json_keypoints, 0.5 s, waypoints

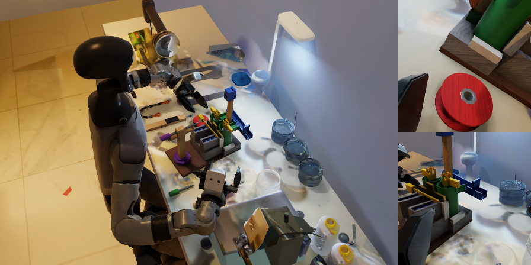R 236 -196 174, 62 79 -2, 79 -62 0, 69. L 285 150 60, 35 -89 -28, -77 -45 45, 75. Camera -43 -771 1028, 22 63 -75, 94 -33 0
{"right": {"points": [161.7, -291.0, 176.4, 200.5, -169.0, 174.4, 270.7, -223.9, 174.6]}, "left": {"points": [242.9, 257.3, 94.3, 248.3, 128.9, 81.5, 322.0, 171.7, 38.7]}}

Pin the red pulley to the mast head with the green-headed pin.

{"right": {"points": [161.8, -291.1, 176.4, 200.1, -168.7, 174.4, 271.3, -224.4, 174.5]}, "left": {"points": [228.4, 277.4, 77.2, 223.1, 157.8, 28.5, 312.6, 192.2, 28.6]}}
